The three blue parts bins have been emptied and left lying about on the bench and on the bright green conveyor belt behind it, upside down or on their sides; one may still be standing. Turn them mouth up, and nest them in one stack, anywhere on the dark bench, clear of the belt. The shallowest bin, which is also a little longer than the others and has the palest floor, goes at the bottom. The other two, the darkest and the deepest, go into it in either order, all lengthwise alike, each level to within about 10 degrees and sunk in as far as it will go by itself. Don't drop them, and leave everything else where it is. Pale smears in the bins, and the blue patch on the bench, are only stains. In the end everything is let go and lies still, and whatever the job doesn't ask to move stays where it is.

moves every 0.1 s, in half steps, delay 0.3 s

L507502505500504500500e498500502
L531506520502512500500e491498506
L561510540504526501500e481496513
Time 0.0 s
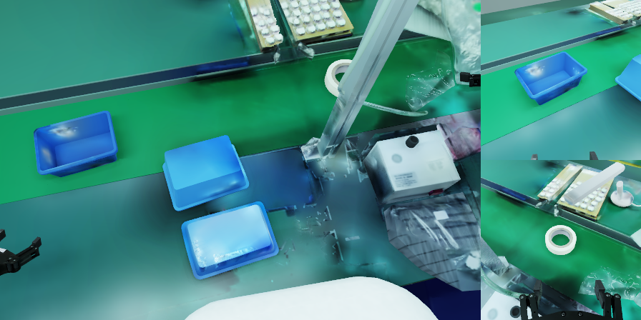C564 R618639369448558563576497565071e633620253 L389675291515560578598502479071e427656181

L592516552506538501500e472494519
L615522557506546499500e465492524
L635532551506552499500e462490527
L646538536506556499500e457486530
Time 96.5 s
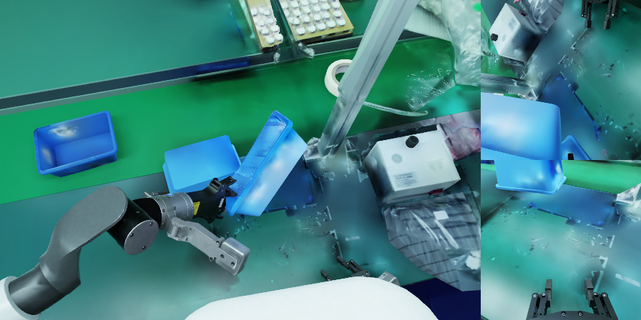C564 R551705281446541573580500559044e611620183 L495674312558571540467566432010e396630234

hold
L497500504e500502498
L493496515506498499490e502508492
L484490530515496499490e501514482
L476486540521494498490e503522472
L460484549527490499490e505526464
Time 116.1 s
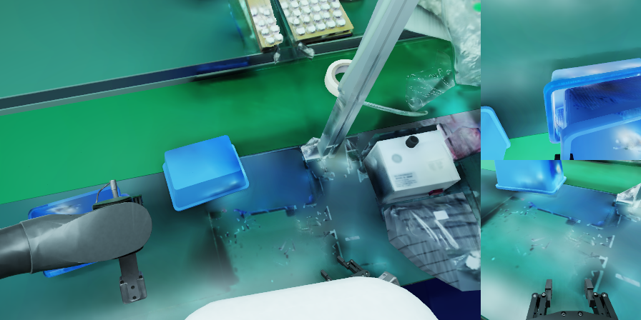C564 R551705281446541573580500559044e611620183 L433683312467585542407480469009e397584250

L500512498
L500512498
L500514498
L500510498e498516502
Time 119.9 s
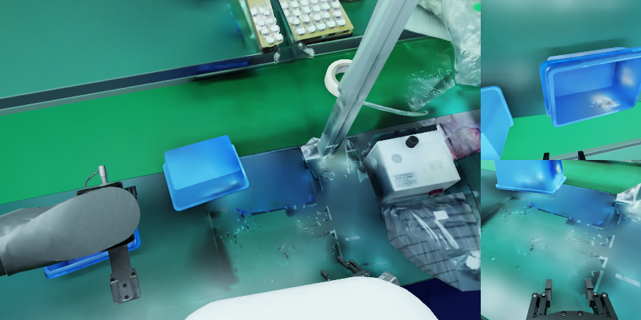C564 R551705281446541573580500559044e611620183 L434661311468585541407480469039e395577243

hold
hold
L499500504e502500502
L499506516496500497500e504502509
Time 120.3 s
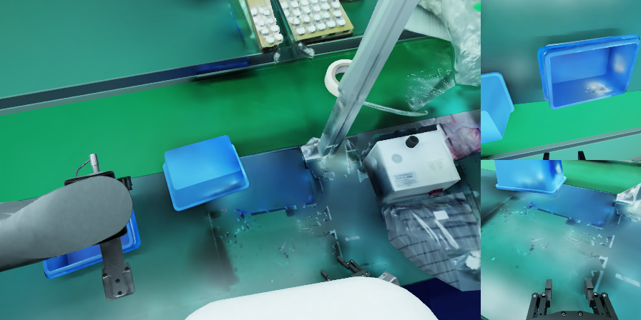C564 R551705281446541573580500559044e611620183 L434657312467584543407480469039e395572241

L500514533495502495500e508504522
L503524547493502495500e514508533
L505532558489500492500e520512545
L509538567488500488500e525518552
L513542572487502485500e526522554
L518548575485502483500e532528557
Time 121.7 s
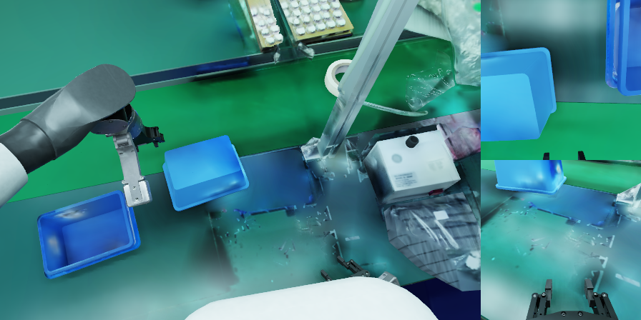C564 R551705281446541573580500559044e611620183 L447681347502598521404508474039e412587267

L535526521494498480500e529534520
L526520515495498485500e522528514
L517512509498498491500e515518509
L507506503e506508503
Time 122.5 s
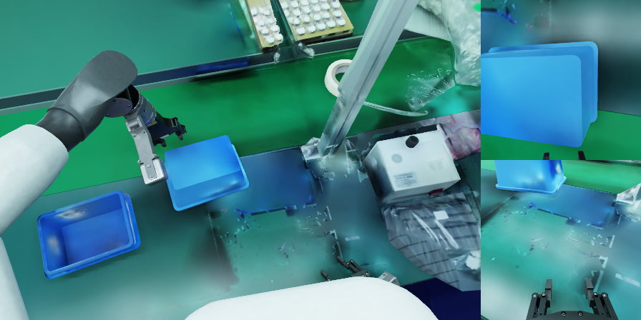C564 R551705281446541573580500559044e611620183 L457689355521597515408525471039e420597274

hold
R491494506 L502504498500500498460
R482486511 L503506493500500498460
R477478514 L502508490500500500473
R484484509502498500500 L500506492500500500493
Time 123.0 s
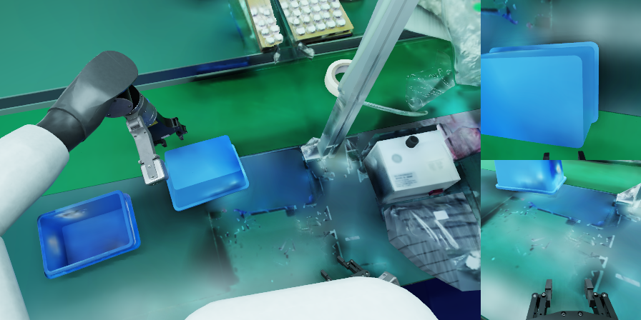C564 R551705281446542573580500559044e611620183 L458689355522596515408526471026e420598274

R484486511 L500508492
R479486512500496500500 L500508490
R475480513 L502510488
R482484511 L500508490
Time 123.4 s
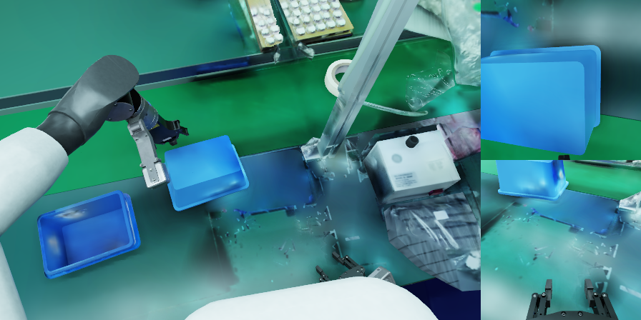C564 R547702283446542573580499560044e611621183 L458690353523596515408526471000e419598274

R482490511502498500500 L501506486498496502500
R477492514500496500500 L499506484498494500500
R472490517 L501504482498494500500
R477490514 L499502485
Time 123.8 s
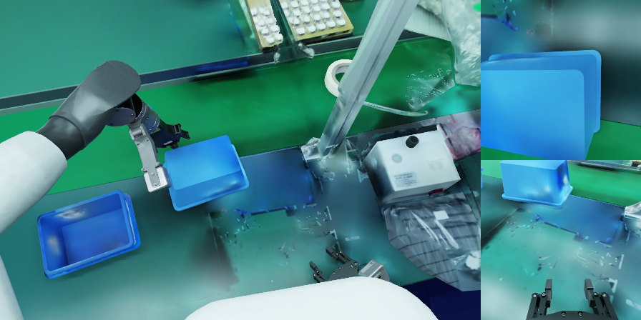C564 R543699285444541572579499562044e611622184 L459691351522596515408526469000e418598273

R479494512502498502500 L499500482496494499500
R477498514 L499500475494490499500
R473500515500496500500 L499500473496488499500
R479500512 L498500479496492497500
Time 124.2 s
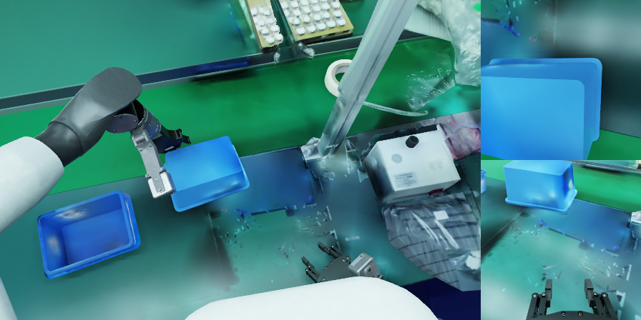C564 R539698288443541571578500563044e610625185 L460692348522597514410526465000e415598271

R477498512 L498500479496490497500
R475500513502498500500 L499500475494486499500
R473500515 L503498472494486497500
R479502512 L502498480496490497500
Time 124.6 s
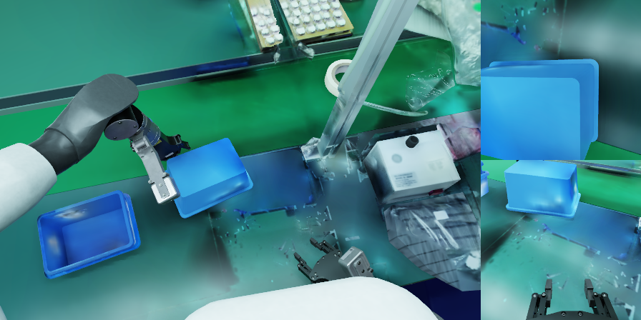C564 R535698290442542570577500564044e610629187 L460692344523597513413526458000e413597270

R479502512500498500500 L500498480496490497500
R477502514 L503498476496488497500
R473500515500496500500 L503498474494486497500
R479500512 L504498480494488497500
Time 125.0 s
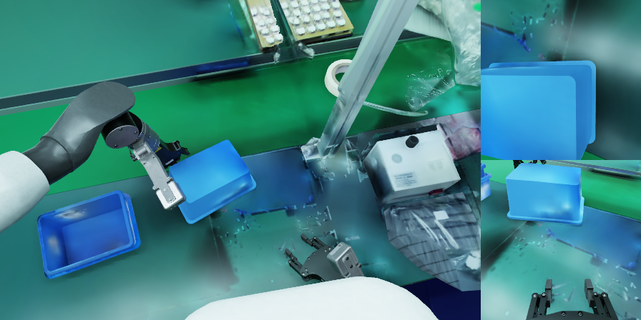C564 R530699293441541569576500565044e608633188 L460693338523597512418526449000e410597267

R479502512 L504498480496488497500
R475504512500498500500 L507498477496488497500
R473502515500496502500 L507498473494486497500
R479500512 L506496481496490497500
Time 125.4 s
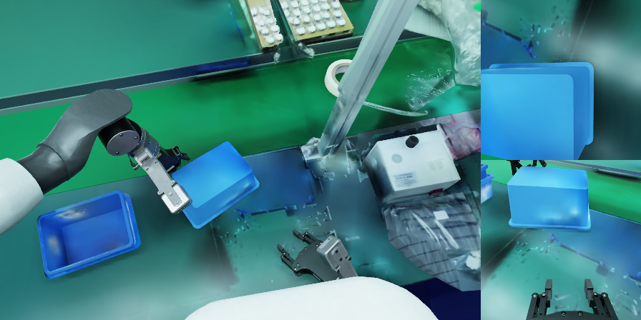C564 R525699295439541568575499567044e606637191 L461693334524596511424526440000e407597265

R479500512 L506496481497490495500
R475502513500498500500 L506498479497486495500
R473502515 L507500475495484495500
R479500512 L508500479496490497500
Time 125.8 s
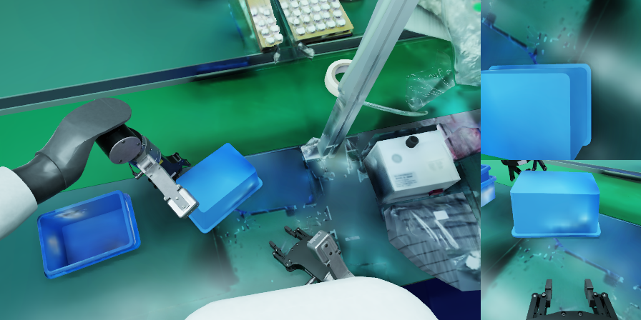C564 R521699297438541567573500568044e605641193 L463693330525596510430525434000e405597263

R479502512502498500500 L502500500498496498500
R477502514 L501500518499500496500
R475502513500496500500 L499500528497500493500
R477500512 L497500524
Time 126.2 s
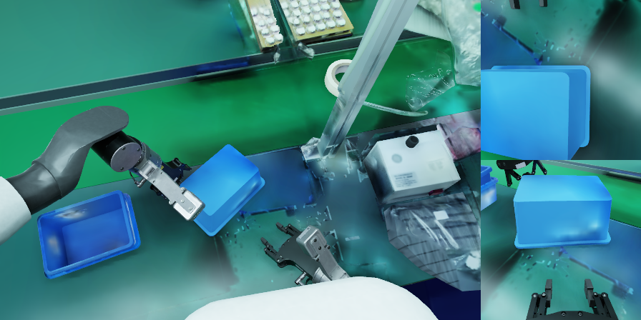C564 R516700300437541566572500569044e602645195 L464693327527596510436526427000e404597261

R482502511 L502502521499498496500
R482502509 L511500518
R484502509500498500500 L513500517499500496500
R484500509 L511500514
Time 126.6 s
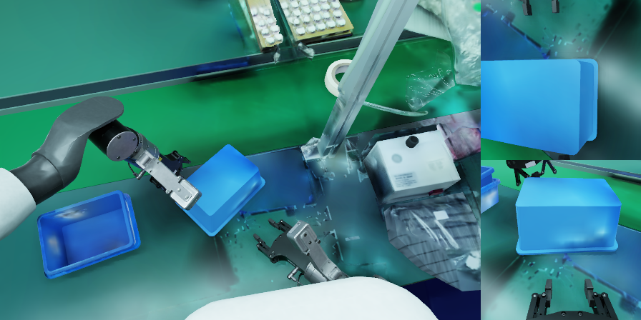C564 R512700302436541565571500570044e600649198 L464693332531595509438527426000e406598263

R486500509 L508502512498500498500
R486500508 L508500510
R491502504 L507500507498500498500
R491502504 L507500507
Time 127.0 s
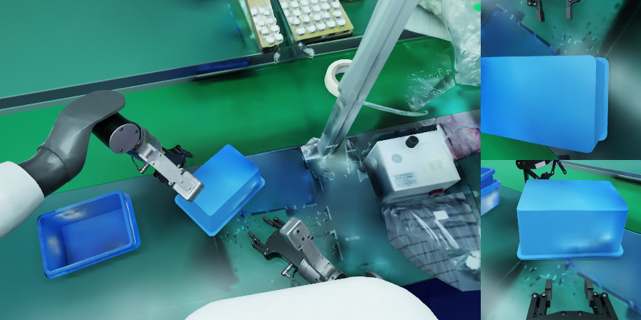C564 R509700303435541564571500571044e599651200 L466693335533594508439528426000e408599265

R491502504500498500500 L507502507500500498500
R491500504 L507500507501502496500
R493500505 L507500505
R491502504 L507500507498500498500
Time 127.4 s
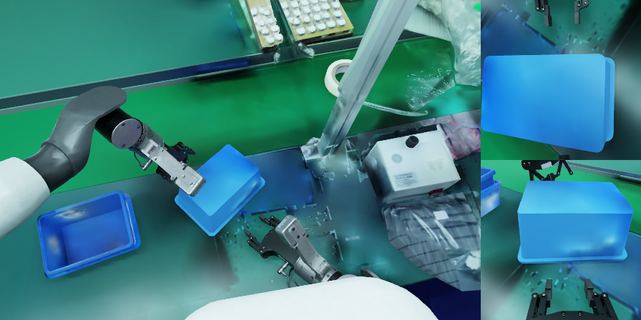C564 R507701304435541564570500571044e597653201 L467693337534594508439528426000e409600267

R491502504 L509500508
R491502504 L507500507
R491500504 L509500506498500498500
R491500504500498500500 L509500506
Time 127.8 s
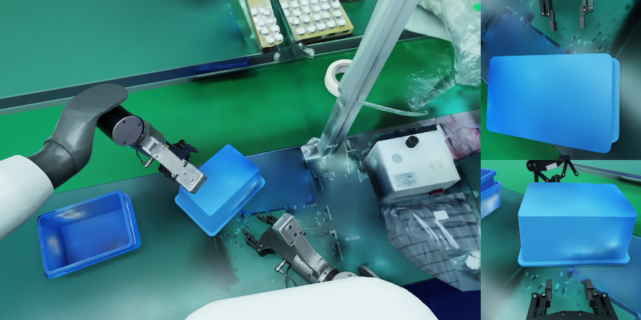C564 R506701305435541564570500572044e596654202 L468693338536593507439529426000e411601268

R491500504 L507502505
R493502505 L507500505500500498500
R493502503 L507500505
R496500501 L504500503
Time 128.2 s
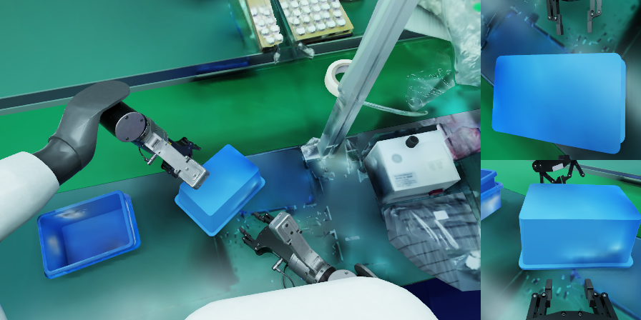C564 R504701306434541563569500572044e596655203 L470693340536593507440529426000e412601269

hold
hold
hold
R497502506 L504500501
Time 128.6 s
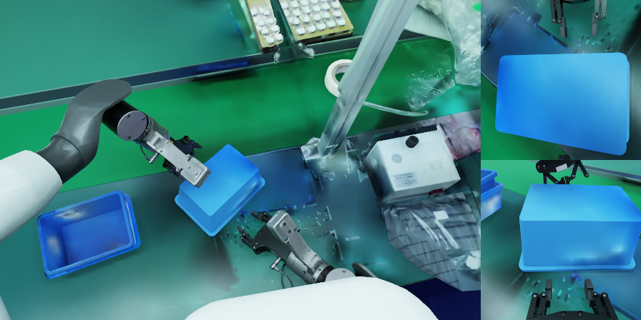C564 R503701306434541563569500572044e595655204 L470693340537593507440530426000e413602269

R497502507 L504500501
R498504510 L506500501
R498504510 L506500501
R499504506 L504500501
R499502506 L502500500
R498504508 L504500501
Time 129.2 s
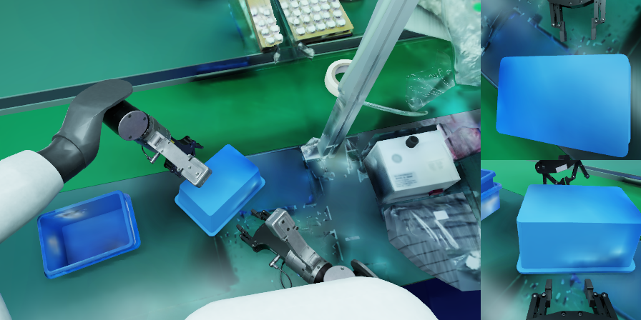C564 R503702308434541563569500572044e594656205 L471693340537593507440530426000e413602270

R498504510 L506500501
R498504510 L508500502
R498502508 L504500501
R498502508 L504500501
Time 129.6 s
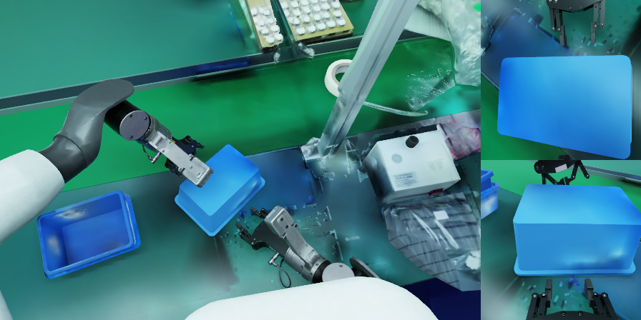C564 R502702309434541563569500572044e594657206 L472693340537593507440530426000e413602270

R498504508
R498504510 L506500501
R500504510 L506500501
R500502508 L504500501
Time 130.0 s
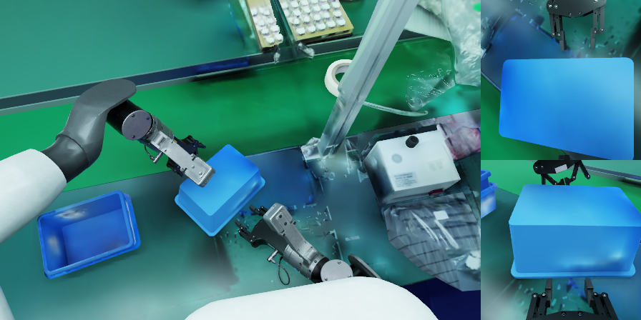C564 R502703311434541563569500572044e593658207 L473693340537593507440530426000e414602270

R498504508 L504500501
R498504508 L504500501
R498504508 L506500501
R498504510 L506500501
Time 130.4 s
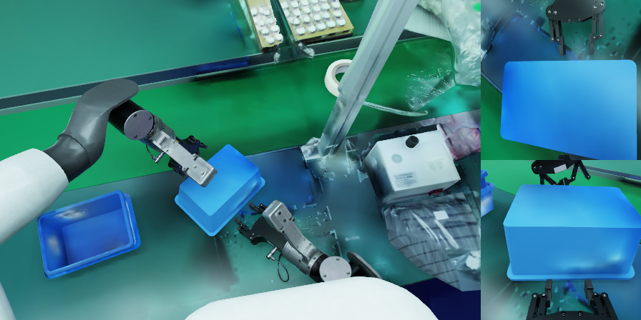C564 R502703312434541563569500572044e592659208 L474693340537593507440530426000e414602270

R498502508 L504500501
R497502506 L504500503
R495504505 L504500503
R495504507 L504500501
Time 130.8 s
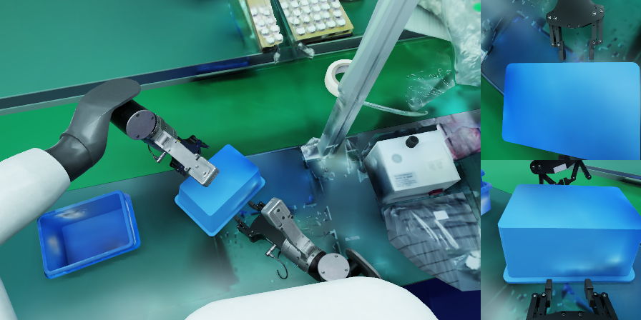C564 R501704314434541563569500572044e592660209 L475693341537593507440530426000e415602271

R494504509 L504500501
R495502505 L504500501
L507500497
L505500495
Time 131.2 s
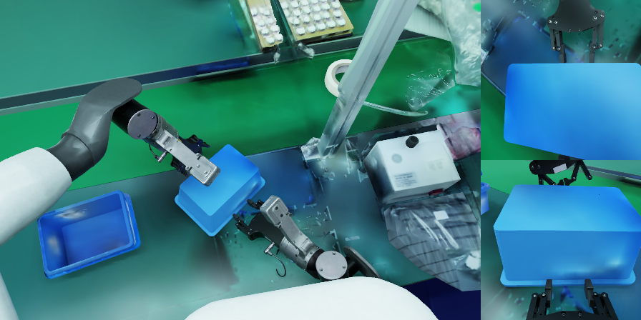C564 R500704315434541563569500572044e591660210 L475693341537593507440530426000e415602271

L507500493
L505500495
L505500495
L503500494
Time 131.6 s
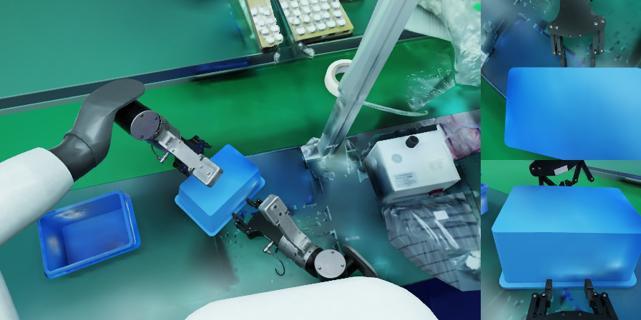C564 R500704315434541563569500572044e590661211 L477693340537593507440530426000e415602271

L505500495
L505498495
L503498494
L505498495
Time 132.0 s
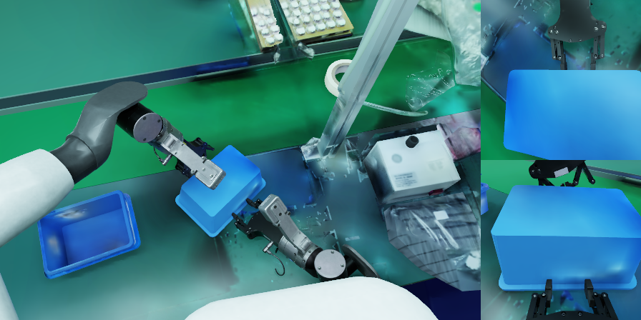C564 R500704315434541563569500572044e590661211 L478693339538592507440530426000e415602271

L507500493
L508500491
L500500500
L500500500500500500500
